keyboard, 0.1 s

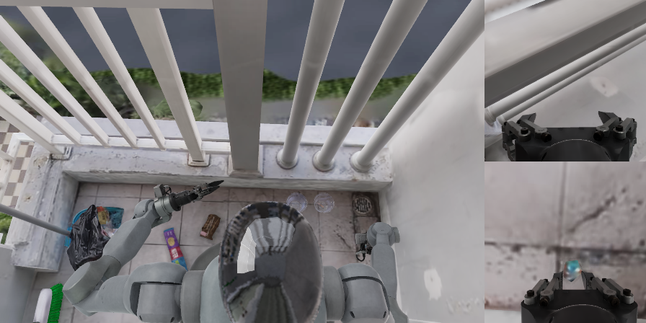R 521 1542 206, 13 99 1, -5 0 100, 28. L -94 1159 373, 92 -26 28, -9 -86 -50, 96. Camera 1555, -1 93 37, 100 1 0

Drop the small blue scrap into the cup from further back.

R> r1 x6
